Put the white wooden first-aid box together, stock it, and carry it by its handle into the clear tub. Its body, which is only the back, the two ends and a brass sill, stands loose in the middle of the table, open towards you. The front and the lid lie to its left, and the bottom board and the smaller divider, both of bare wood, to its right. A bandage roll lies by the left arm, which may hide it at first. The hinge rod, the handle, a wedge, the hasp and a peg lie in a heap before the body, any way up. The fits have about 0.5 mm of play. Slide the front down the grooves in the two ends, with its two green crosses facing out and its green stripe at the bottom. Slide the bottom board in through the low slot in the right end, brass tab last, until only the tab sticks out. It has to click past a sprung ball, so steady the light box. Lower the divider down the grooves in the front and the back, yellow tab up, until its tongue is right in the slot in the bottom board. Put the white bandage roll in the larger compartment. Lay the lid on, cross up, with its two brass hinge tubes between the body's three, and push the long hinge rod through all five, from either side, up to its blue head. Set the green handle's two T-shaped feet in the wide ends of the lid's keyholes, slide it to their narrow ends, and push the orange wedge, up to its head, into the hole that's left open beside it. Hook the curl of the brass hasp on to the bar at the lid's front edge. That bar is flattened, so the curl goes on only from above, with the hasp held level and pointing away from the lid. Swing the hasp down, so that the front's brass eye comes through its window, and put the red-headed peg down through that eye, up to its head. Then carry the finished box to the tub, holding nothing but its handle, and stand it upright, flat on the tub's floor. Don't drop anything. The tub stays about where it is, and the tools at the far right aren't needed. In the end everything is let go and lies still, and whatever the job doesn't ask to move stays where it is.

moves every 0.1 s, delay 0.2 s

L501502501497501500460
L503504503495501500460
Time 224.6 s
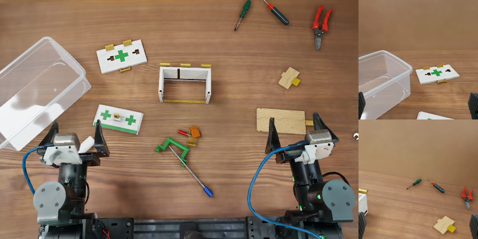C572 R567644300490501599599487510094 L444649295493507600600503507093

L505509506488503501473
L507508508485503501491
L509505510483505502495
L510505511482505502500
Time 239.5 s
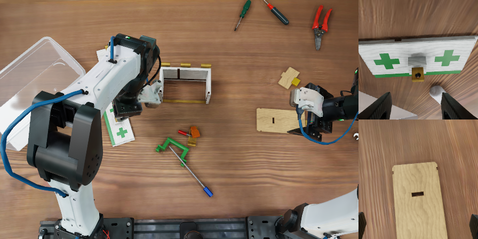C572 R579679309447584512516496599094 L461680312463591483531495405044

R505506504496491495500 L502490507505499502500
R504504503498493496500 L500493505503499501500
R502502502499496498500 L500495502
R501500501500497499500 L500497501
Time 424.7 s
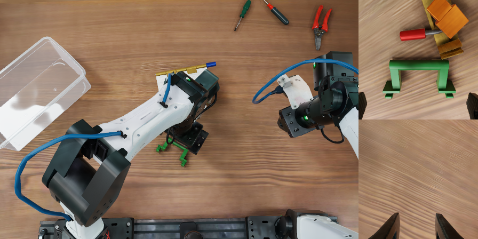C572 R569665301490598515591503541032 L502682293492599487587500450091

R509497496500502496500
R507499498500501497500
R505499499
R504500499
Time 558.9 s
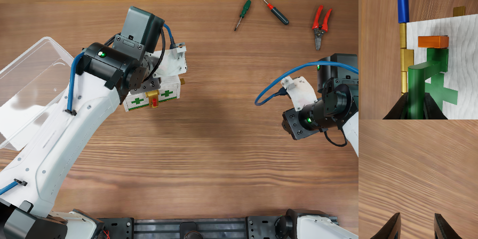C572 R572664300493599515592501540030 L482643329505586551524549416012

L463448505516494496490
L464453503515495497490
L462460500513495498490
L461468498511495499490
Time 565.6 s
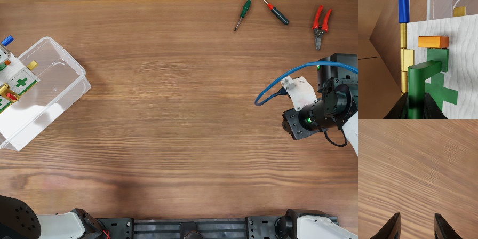C572 R572664300493599515592501540030 L389641325476577559559560446012

L504547494497500497490
L505547493496501497490
L505545493496501496490
L505537493496500497490
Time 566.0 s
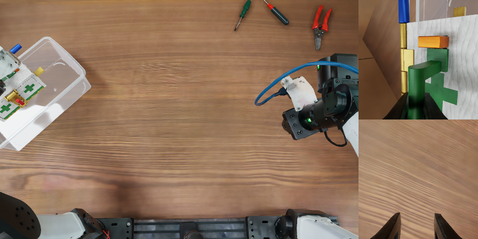C572 R572664300493599515592501540030 L389651326475577559559560446012

L505532493497500497490
L505529493497500498490
L505527494497500498490
L506526493496500497490
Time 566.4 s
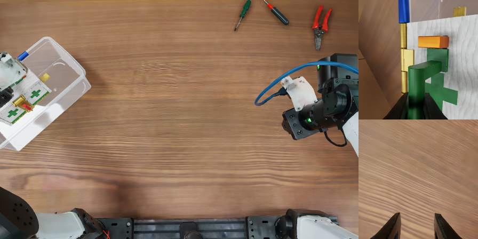C572 R572664300493599515592501540030 L388657326476577559559560446012

L506525492496500497490
L505524493497500497490
L505524493497500498490
L505523493497500498490
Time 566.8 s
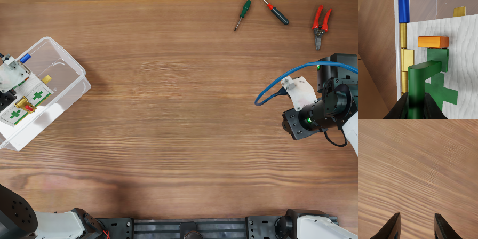C572 R572664300493599515592501540030 L388660326476577559559560446012

L506524492496500497490
L506522492496500497490
L506521492497500497490
L506519492497500498490
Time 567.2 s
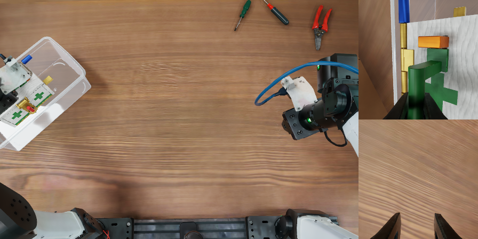C572 R572664300493599515592501540030 L388662326476577559559559446012

L506518492497500498490
L506517492497500498490
L505516492497500498490
L505516493497500498490
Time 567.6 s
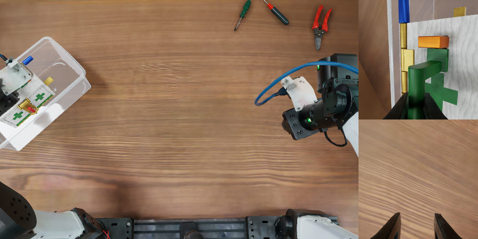C572 R572664300493599515592501540030 L388663326476577559559560446012

L505513493497500498490
L503508496
L501504498
L501503499
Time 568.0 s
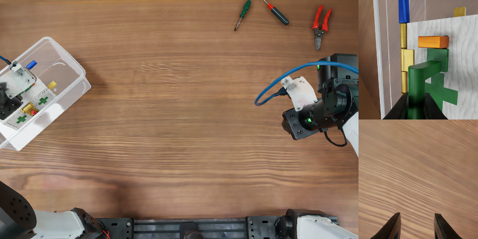C572 R572664300493599515592501540030 L390666324477579557560558445012

L501503499
L501503499
L501503499
L501502499
L501503498
L501502499
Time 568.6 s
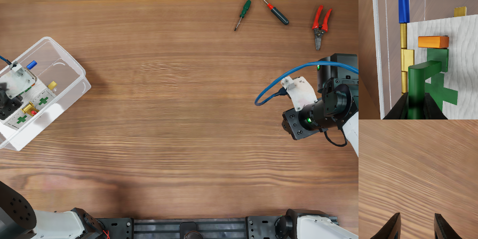C572 R572664300493599515592501540030 L390666324477579557560558445012

L501502499
L501502499
L501502499
L501502499
L501502499499500499539
L501502499499500499539
L500502499499500499526
hold
L500502499
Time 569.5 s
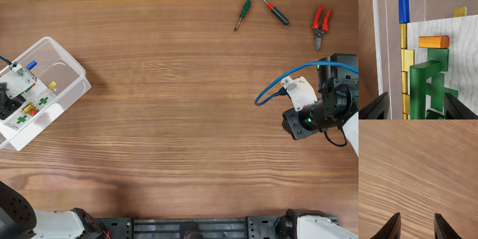C572 R572664300493599515592501540030 L390666324477579557560558445050

hold
hold
L500499498
L500497498
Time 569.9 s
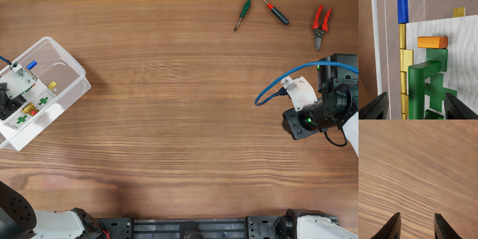C572 R572664300493599515592501540030 L390667324478579557560557444050

L501491495
L501485493
L502472490
L502460488504500503500
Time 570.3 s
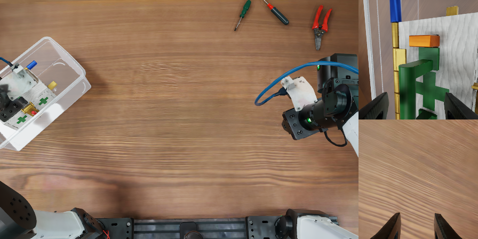C572 R572664300493599515592501540030 L391668322480581555562554443050

L502450488505500504500
L502445488505501504500
L501453491504501504500
L499462495504501504500
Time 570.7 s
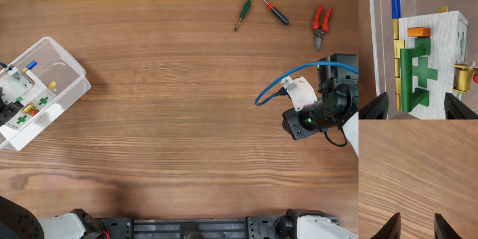C572 R572664300493599515592501540030 L394657316480582554563553443050

L499477499503500503500
L498485500503500503500
L498488501503500502500
L498489501503500502500
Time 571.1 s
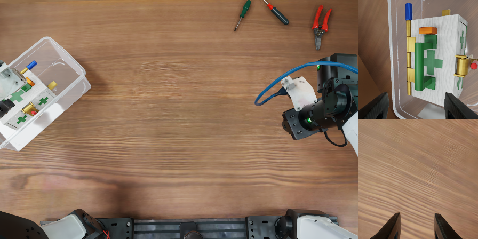C572 R572664300493599515592501540030 L394651315479581555561555443050

L498489501502500502500
L498489501502500502500
L498490501502500502500
L498493500
L499496500
hold
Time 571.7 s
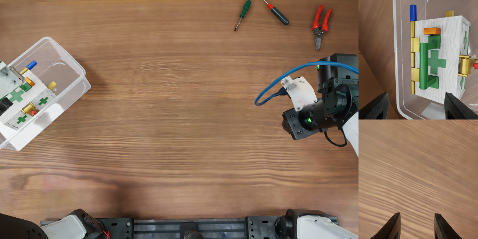C572 R572664300493599515592501540030 L394648315478579557561557444050

hold
hold
hold
hold
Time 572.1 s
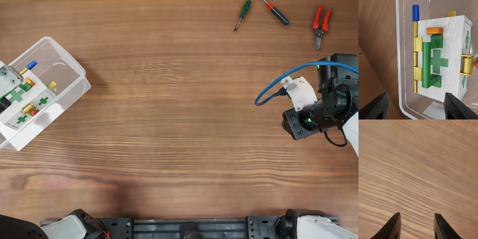C572 R572664300493599515592501540030 L393648315478579557561557444050

hold
hold
hold
hold
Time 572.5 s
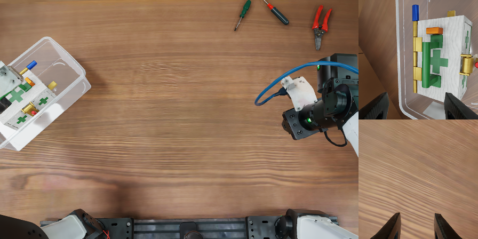C572 R572664300493599515592501540030 L393648315478579557561557444050

hold
hold
hold
hold
